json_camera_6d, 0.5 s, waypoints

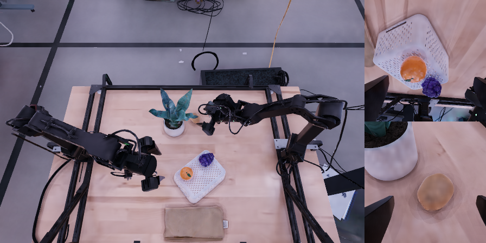R 94 -22 962, -66 1 75, 42 -83 38, 78. L -77 156 743, 52 27 81, -18 -89 42, 79. Camera 932, -1 -42 -91
{"right": {"position": [0.094, -0.022, 0.962], "rotation": [-0.625, -0.563, -0.541, 0.416, -0.827, 0.379], "gripper": 0.078}, "left": {"position": [-0.077, 0.156, 0.743], "rotation": [-0.832, 0.365, 0.417, -0.182, -0.891, 0.416], "gripper": 0.079}}

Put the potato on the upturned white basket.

{"right": {"position": [0.064, -0.020, 1.016], "rotation": [-0.624, -0.563, -0.542, 0.415, -0.827, 0.380], "gripper": 0.079}, "left": {"position": [-0.077, 0.156, 0.743], "rotation": [-0.833, 0.365, 0.415, -0.182, -0.891, 0.416], "gripper": 0.080}}
